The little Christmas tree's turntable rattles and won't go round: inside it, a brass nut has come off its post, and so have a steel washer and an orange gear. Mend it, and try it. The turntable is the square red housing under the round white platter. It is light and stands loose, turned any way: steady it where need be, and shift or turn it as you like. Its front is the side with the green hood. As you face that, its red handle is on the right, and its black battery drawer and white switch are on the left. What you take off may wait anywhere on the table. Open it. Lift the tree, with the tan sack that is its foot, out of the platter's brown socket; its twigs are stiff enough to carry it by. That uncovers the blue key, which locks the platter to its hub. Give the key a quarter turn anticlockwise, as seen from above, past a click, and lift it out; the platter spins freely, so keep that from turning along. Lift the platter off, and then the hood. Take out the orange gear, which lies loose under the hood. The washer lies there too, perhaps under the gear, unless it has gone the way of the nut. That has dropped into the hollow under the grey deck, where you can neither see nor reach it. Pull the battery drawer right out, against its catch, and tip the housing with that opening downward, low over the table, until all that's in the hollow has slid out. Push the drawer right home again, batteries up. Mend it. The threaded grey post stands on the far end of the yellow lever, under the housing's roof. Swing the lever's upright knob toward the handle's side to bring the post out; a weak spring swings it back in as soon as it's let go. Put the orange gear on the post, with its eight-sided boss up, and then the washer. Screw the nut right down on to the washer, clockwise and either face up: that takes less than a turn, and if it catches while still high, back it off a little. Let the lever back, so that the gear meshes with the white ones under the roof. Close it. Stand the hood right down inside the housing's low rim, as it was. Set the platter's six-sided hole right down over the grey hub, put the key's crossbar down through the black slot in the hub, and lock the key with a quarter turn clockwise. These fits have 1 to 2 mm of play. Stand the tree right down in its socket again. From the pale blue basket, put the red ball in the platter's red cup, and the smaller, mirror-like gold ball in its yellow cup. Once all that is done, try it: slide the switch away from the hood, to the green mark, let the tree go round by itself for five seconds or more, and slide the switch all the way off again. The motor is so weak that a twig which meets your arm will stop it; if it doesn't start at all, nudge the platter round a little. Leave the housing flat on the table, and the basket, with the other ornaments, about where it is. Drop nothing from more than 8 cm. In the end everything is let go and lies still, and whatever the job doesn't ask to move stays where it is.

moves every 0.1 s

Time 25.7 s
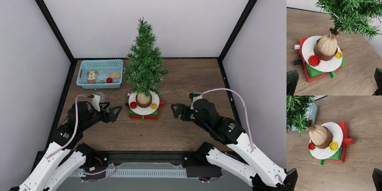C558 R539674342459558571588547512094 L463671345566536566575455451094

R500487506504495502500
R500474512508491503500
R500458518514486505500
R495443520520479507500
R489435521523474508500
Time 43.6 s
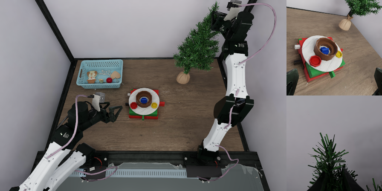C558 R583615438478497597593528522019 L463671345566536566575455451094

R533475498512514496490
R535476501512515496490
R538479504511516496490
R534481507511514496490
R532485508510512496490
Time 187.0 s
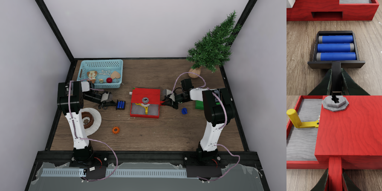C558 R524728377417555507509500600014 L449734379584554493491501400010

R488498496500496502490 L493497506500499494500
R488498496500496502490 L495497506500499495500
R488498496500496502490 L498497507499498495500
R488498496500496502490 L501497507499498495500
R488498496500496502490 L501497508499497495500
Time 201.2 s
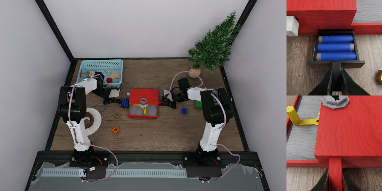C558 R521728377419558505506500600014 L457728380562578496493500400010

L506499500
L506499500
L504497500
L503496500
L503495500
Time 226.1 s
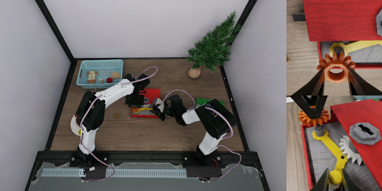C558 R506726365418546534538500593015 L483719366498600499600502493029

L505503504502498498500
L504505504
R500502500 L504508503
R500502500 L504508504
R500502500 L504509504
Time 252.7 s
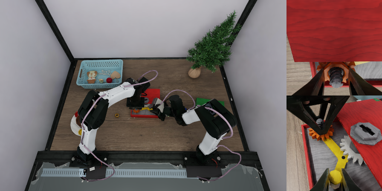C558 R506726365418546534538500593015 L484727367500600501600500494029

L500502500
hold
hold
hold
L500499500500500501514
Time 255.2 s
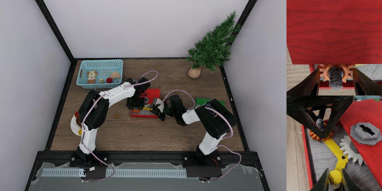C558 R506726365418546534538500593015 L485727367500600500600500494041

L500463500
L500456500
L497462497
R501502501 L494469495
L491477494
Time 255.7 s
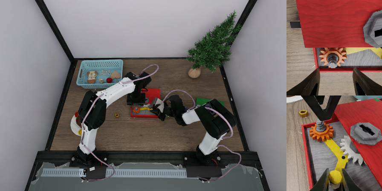C558 R506726365418546534538500593015 L485718368499600500600501494041

L490480496
L488481500
R501502501 L485481503
L472483506502500498500
R501501501 L460486506
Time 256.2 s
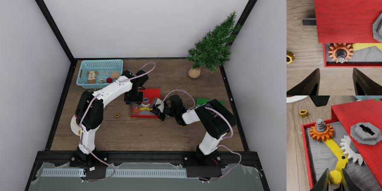C558 R506726365418546534538500593015 L481714369500600500600500495041

L458490504
L455494502501501500500
L456496503501502500500
L453497502
R501501501 L466496503
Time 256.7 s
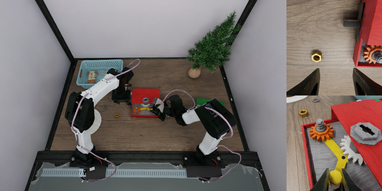C558 R506726365418546534538500593015 L463713371499600498600501498041

R501502501 L466497504502502499500
R501502501 L465498504502502499500
L458501504
R501502501 L454507506
R501502501 L456513506503502499500
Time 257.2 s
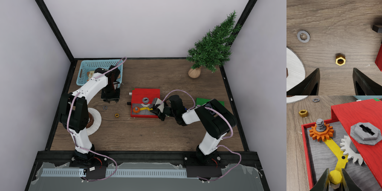C558 R506726365418546534538500593015 L448715373499600497600501501041

L463516505503503499500
R501502501 L469523505503504499500
L476525507504504499500
L481527506504504499500
L484525506504503499500
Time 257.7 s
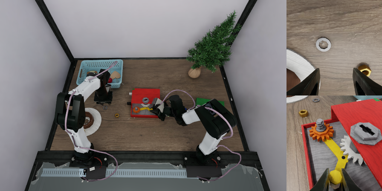C558 R506726365418546534538500593015 L438723374499600497600501500041

R501502501 L489518505503503500500
R501502501 L491518504
L492518502
R501501501 L491521500
L490520498
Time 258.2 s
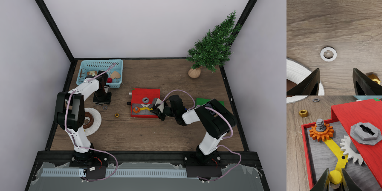C558 R506726365418546534538500593015 L435727376500600500600500499041

L491518499
L492517499
R501501501 L492517498
R501502501 L492517497
R501502501 L493514496
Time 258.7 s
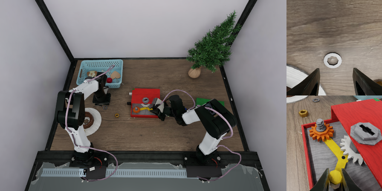C558 R506726365418546534538500593015 L433731376500600500600500499041

L495511496
L496510496
L496509496
L496509495
L496509495
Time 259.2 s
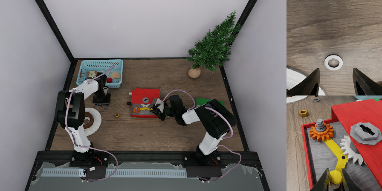C558 R506726365418546534538500593015 L433732376500600500600500498041

R501501501 L496508495
L497505498
R501501501 L499502500
hold
hold
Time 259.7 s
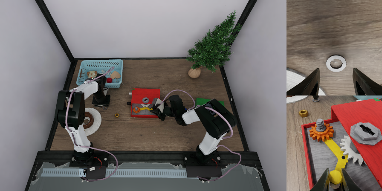C558 R506726365418546534538500593015 L432733376500600499600500498041

R501501501
R501502501
L500500500
hold
R501502501 L500500501500499500500
L500500502
L500501502
L500502502
R501501501 L500503503
R501502501 L500504503
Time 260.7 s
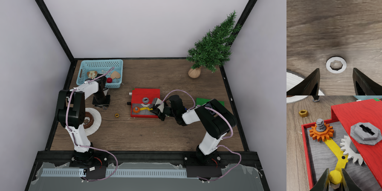C558 R506726365418546534538500593015 L432734376500600499600500498041

L500504502
L500505502
R501501501 L500505501
R501501501 L500506501
R501502501 L500506501
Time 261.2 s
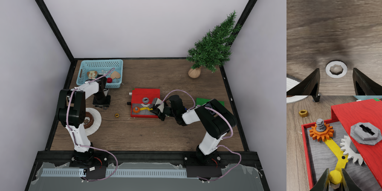C558 R506726365418546534538500593015 L432736376500600499600500498041

L500505501
R501502501 L500503502
L500502501
R501501501
hold
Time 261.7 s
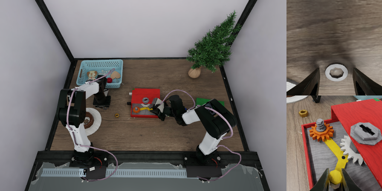C558 R506726365418546534538500593015 L432737376500600499600500498041

hold
hold
R501501501
R501501501
R501501501
R501502501
R501502501
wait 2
R501502501 L500500501500499500495
L500500501500500500495
L500500501500500500492
R501502501 L500500500500500500492
L500500500500500500492
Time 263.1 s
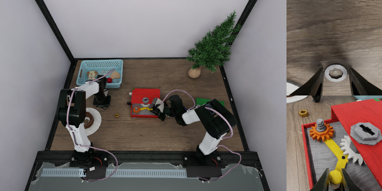C558 R506726365418546534538500593015 L432737376500600500600500499031

R501501501 L500500500500500500492
R501501501 L500500499499500500492
L500500499499500500492
R501502501 L500500499499500500495
R501502501 L500500499499500500495
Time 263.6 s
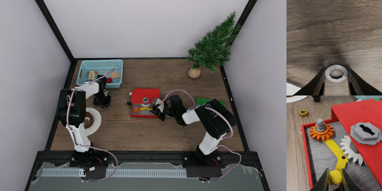C558 R506726365418546534538500593015 L432737376500600500600500499027

R501502501 L500500499499500500506
R501502501
R501502501
R501501501
hold
R501502501
R501501501
hold
R501501501
R501502501
hold
R501502501
hold
R501501501 L500486500
R501502501 L500472500
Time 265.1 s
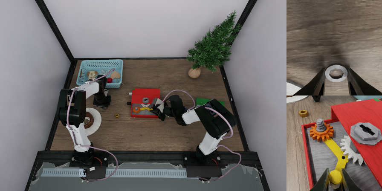C558 R506726365418546534538500593015 L432737376500600498600500499027

L499454500
R501501501 L500438503
L500435503504500500500
R501502501 L501437500505501499500
L506447495504501500500
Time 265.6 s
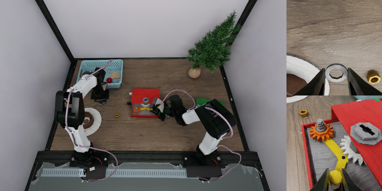C558 R506726365418546534538500593015 L433722378500600497600500499027

R501501501 L511456493
R501501501 L519465493
R501501501 L525471494504501500500
R501502501 L536476493505502499500
R501501501 L542480493505501499500
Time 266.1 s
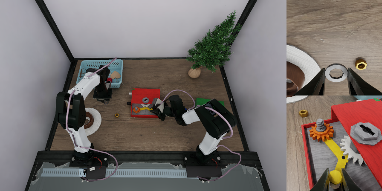C558 R506726365418546534538500593015 L440717374499600494600501498027

L539480496506500499500
R501502501 L541482497507500499500
R501502501 L542484497506499498500
R501502501 L546486496505499498500
R501501501 L536487498505499498500
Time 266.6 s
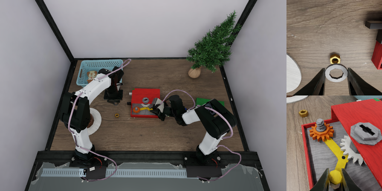C558 R506726365418546534538500593015 L456715372499600496600501495027

L536491498504498498500
R501502501 L537493497503498499500
R501502501 L545493497503499499500
R501501501 L537492498504500498500
R501501501 L537492495503500498500
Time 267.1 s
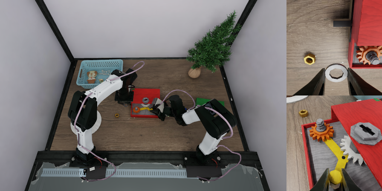C558 R506726365418546534538500593015 L470716369499600497600501493027

R501501501 L533491496503498498500
L536491498503498498500
R501502501 L532492497503499498500
R501502501 L527491495503500498500
R501502501 L521491497503499498500
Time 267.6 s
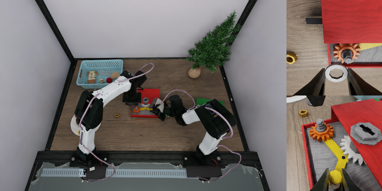C558 R506726365418546534538500593015 L480717368499600497600501494027

R501501501 L516490499503499498500
L512491500503500498500
R501501501 L511492499
R501501501 L509493500
R501501501 L509495500
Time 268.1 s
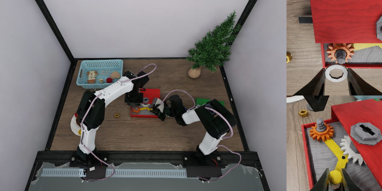C558 R506726365418546534538500593015 L483717367498600497600502495027

R501502501 L508497501503500498500
R501501501 L508499501503500498500
L507501501503501498500
L506502501503501498500
R501502501 L506504500503501498500
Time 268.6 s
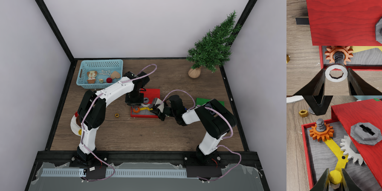C558 R506726365418546533538500593015 L483719368499600497600501495027

L505503499
R501501501 L504501499
R501501501 L504499499
R501501501 L504498498
R501502501 L504498498
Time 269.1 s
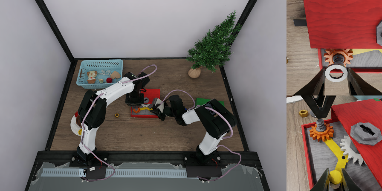C558 R506726365418546533538500593015 L483720368499600497600501495027

R501502501 L504498498
R501501501 L503497498
R501501501 L502496500
L501495501
R501502501 L500494501
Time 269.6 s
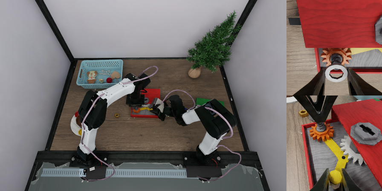C558 R506726365418546533538500593015 L484721367499600498600501494027

R501501501 L500494501
R501501501 L500494501
R501502501 L500494501
R501501501 L500495501
R501501501 L500497500
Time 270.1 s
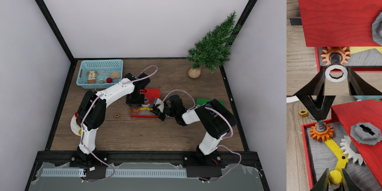C558 R506726365418546533538500593015 L484719367500600499600500494027

R501501501 L499498500
R501502501
R501501501
R501501501
R501502501 L499501500
R501502501 L499502500
R501501501 L499503501
R501501501 L500504501
R501501501 L500505501
R501501501 L500506501
R501502501 L500507501
R501501501 L500508501
R501501501 L500507501
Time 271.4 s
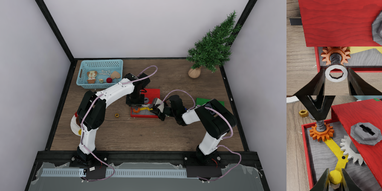C558 R506726365418546533538500593015 L484720367500600499600500495027

R501502501 L500506501
R501501501 L500505502
R501501501 L501505502
R501501501 L500505501
R501502501 L500505501
R501502501 L500505501
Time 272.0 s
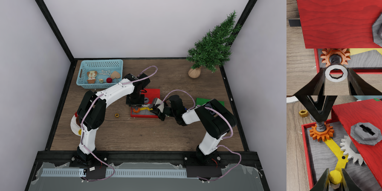C558 R506726365418546533538500593015 L485720367500600499600500494027

R501501501 L500503500
R501501501 L500503500
R501501501 L500503500
R501502501 L500503500
R501502501 L500503500
R501501501 L500503500
L500503500
L500502500
R501502501
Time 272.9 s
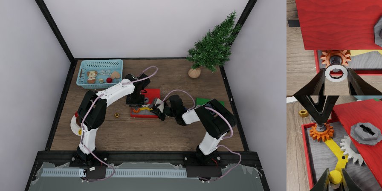C558 R506726365418546533538500593015 L484721367500600499600500495027

R501502501
R501501501
R501501501
R501502501 L500500500
R501502501 L500501500
R501502501 L500502500
R501501501 L500502500
R501501501 L500503500
R501501501 L500504500
R501501501 L500505500
R501501501 L499506500
R501501501 L499506499
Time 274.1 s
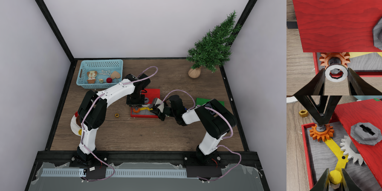C558 R506726365418546533538500593015 L485722368500600500600500494027

R501502501 L499506499
R501501501 L498507498
R501501501 L498507498
R501502501 L498506498
R501501501 L499505498
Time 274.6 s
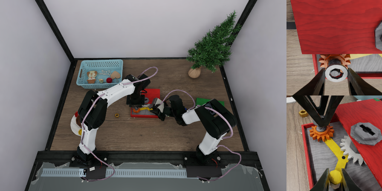C558 R506726365418546533538500593015 L485723368500600499600500494027

R501502501 L499504498
R501502501 L499504498
R501501501 L499504498
R501501501 L499504498
R501501501 L499504498
R501502501 L499504498
R501501501 L499504498
R501501501 L499504498
R501502501 L499504498
R501501501 L499504498
R501501501 L499504498
L498501498
R501501501 L498499498
R501501501 L498497498
L498495498
R501501501 L498496498
L498497498
L498498498
R501501501 L498498498
R501501501 L498498498
L498498498
L498498498
R501502501 L498498498
L498498498
L499498498
R501501501 L499499499
R501501501
R501501501
hold
R501501501
R501501501
hold
R501501501
R501501501
R501501501 L499498499
R501501501 L499498499
R501501501 L499498498
R501501501 L499498498
R501501501 L499498499
R501501501 L499498499
R501501501 L499498498
R501501501 L499497498
R501501501 L501496500
R501501501 L501496501
R501501501 L501496500
L501496500
R501501501 L501496500
R501501501 L501496500
R501501501 L501497500
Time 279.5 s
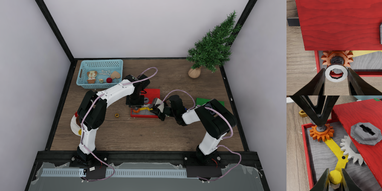C558 R506726365418546533538500593015 L484722367499600499600501495027

R501501501 L501499501
R501501501 L502501503
R501501501 L503501503
R501501501 L503501503
R501501501 L503501503
R501501501 L502501502
R501501501 L502501502
R501501501 L502501502
R501501501 L502497502
R501501501 L503494503
R501501501 L503492503
R501501501 L503490503
R501501501 L503492503
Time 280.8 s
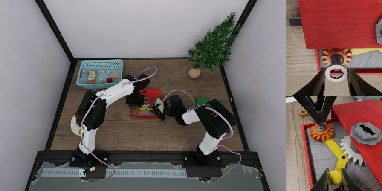C558 R506726365418546533538500593015 L484721367500600499600500495027

R501501501 L502496502
L502498501
R501501501 L502500501
R501501501 L502501501
R501501501 L501502502
L501503501
R501501501 L501504501
R501501501 L501506500
R501501501 L501507501
R501501501 L501507501
R501501501 L500507500
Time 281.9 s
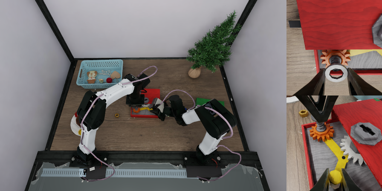C558 R506726365418546533538500593015 L485721368500600500600500494027

R501501501 L500507499
L500507499
R501501501 L499507499
R501501501 L499506499
R501501501 L499506498
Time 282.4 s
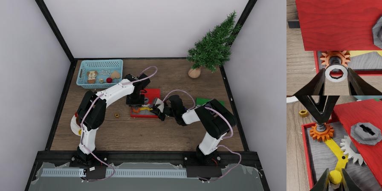C558 R506726365418546533538500593015 L485721368500600500600500494027

R501501501 L499505498
R501501501 L500503499
R501501501
R501501501
R501501501
R501501501
R501501501
R501501501
R501501501
hold
R501502501
R501501501
R501501501 L500499501
R501501501 L500500501
R501501501 L500501501
R501501501 L501502500
R501501501 L501503500
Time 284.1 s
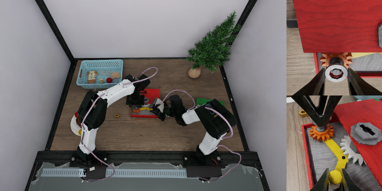C558 R506726365418546533538500593015 L484723368500600499600500495027

R501501501 L500503500
R501501501 L499504500
R501501501 L499505499
R501501501 L499506499
R501501501 L499508498
R501501501 L498507498
R501501501 L498507498
R501502501 L498507498
R501501501 L498507498
R501501501 L498507498
R501501501 L498507498
R501501501 L498507498
R501501501 L498507498
R501501501 L498507498
R501502501 L498507498
R501501501 L498507498
R501501501 L498507498
R501501501 L498507498
R501501501 L498503498
R501501501 L499499498
R501501501 L499496498
R501502501 L499492498
L499489498
R501501501 L499487498
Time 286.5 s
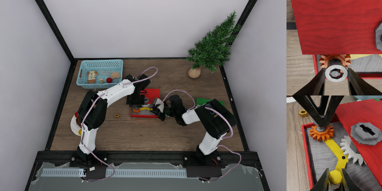C558 R506726365418546533538500593015 L485723368500600500600500494027

L500488499
R501501501 L501490500
R501502501 L502491501
R501502501 L502493501
R501501501 L502494501
R501501501 L502495501
R501501501 L501496500
R501501501 L501498500
R501501501 L501499500
R501501501 L501500500
R501501501
